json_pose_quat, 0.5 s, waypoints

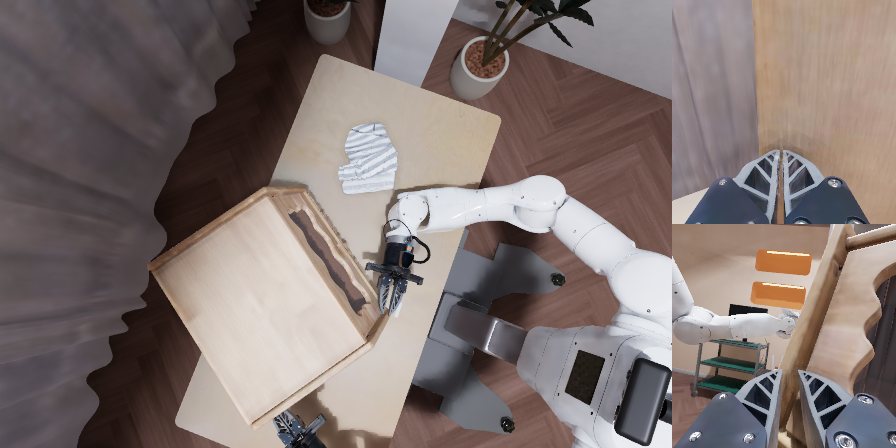R 423 29 208, -16 97 18, 98 13 16, 13. L 583 333 238, 88 -45 -17, -46 -89 0, 0. Camera 572 -17 1249, 4 -10 -99, -93 -37 0
{"right": {"position": [0.423, 0.029, 0.208], "rotation": [0.544, -0.374, -0.520, -0.542], "gripper": 0.013}, "left": {"position": [0.583, 0.333, 0.238], "rotation": [0.150, 0.743, -0.180, 0.627], "gripper": 0.000}}

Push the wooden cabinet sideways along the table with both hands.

{"right": {"position": [0.420, 0.038, 0.208], "rotation": [0.544, -0.377, -0.518, -0.543], "gripper": 0.012}, "left": {"position": [0.587, 0.335, 0.238], "rotation": [0.151, 0.743, -0.179, 0.627]}}
